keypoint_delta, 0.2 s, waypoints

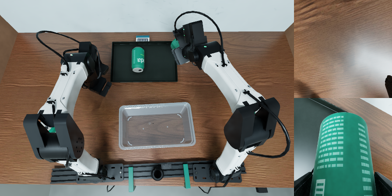R 151 627 458, -6 79 61, 90 -23 38, 67. L -247 682 308, -16 98 9, 91 18 -38, 101. Camera 808, -2 94 35, 100 2 0

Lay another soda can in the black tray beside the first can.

R448549507473456538479502502 L459475477461498439477490485
